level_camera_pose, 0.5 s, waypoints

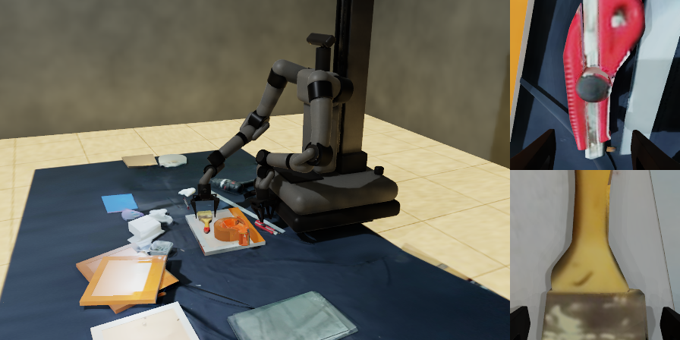R -212 846 1751, 5 92 -38, -99 -1 -16, 75. L 45 829 1687, 12 99 -10, 77 -3 64, 44. Camera 880, 0 34 94, 100 0 0
R447712688505592462401499484075 L511707672512599490577497564044

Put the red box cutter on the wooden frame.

R446701690505593463401499484076 L509712672517596480577500564044
